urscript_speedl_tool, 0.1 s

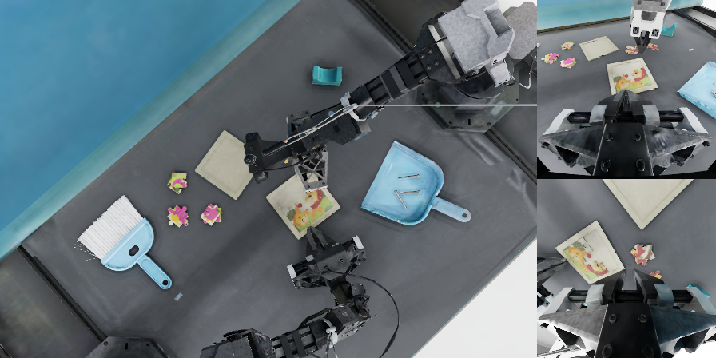R 71 1366 258, -2 100 -1, -22 1 98, 16. L 84 1380 111, -35 47 81, 92 0 40, 0. Camera 1396, 0 99 16, 100 0 0

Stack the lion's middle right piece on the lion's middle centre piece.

speedl(in_tool([0.035, -0.089, 0.009, 0.02, -0.02, -0.56]), a=5) # right
rq_move(197) # right
speedl(in_tool([-0.001, -0.002, -0.005, 0.00, 0.00, 0.00]), a=5) # left
rq_move(255) # left
